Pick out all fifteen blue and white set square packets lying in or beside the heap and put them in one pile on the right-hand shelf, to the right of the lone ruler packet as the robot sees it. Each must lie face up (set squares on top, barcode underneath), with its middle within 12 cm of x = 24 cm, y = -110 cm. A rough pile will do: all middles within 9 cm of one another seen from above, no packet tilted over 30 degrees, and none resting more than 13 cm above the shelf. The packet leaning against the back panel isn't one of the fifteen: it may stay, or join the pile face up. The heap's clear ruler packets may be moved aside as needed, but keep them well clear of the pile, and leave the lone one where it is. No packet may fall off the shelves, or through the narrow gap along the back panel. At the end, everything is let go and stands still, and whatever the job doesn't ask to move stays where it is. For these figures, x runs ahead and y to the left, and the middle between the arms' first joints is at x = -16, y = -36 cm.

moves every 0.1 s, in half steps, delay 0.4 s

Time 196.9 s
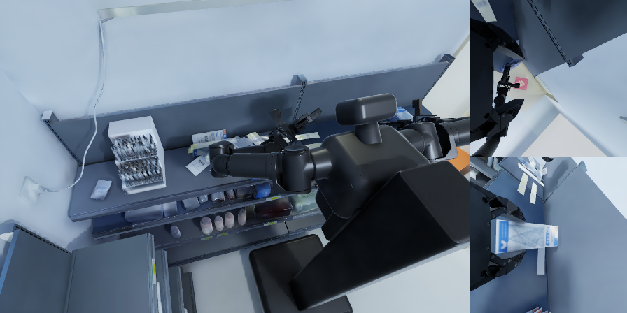C553 R709739494446559560584530546075e733641396 L602695471578476558519421442103e488686385

R542490495498504489490e499492496
R529490499499504494490
R506500501
R504500501
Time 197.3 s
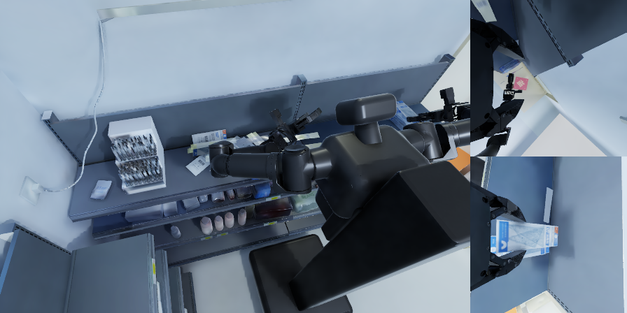C553 R746732494479574564595499532075e732632391 L602695471578476558519421442103e488686385

hold
hold
hold
hold
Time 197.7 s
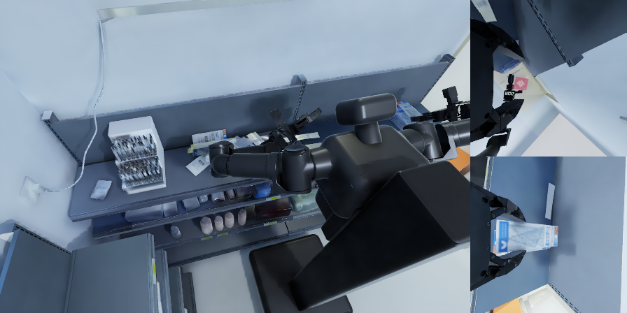C553 R750731494482575564595497530075e732631390 L602695471578476558519421442103e488686385

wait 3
L498500498504502503500e498496500
L491502492514506513500e490482500
L480510488528510527500e482462499
L464522485537516541500e474444495
L444538486541520552500e470430488
L414556490541522564500e467422480
L380574499540520572500e467418468
